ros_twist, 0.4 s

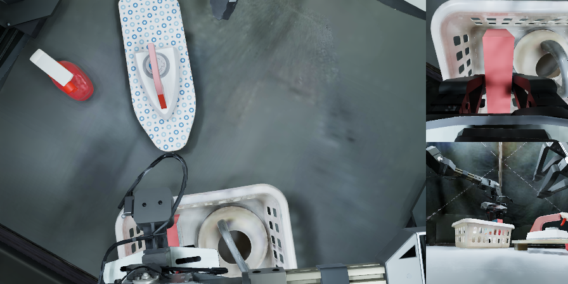R -71 -79 150, 85 41 -34, -40 7 -91, 48. L 301 37 118, -1 2 -100, -60 80 2, 29. Camera 149 23 759, -6 -3 -100, -48 88 0

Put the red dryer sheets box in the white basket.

right_twist: {linear: {x: 0.000, y: 0.000, z: 0.000}, angular: {x: 0.00, y: 0.00, z: 0.00}}
right_gripper: {position: 0.048}
left_twist: {linear: {x: 0.000, y: 0.000, z: -0.080}, angular: {x: 0.00, y: 0.00, z: 0.00}}
left_gripper: {position: 0.025}
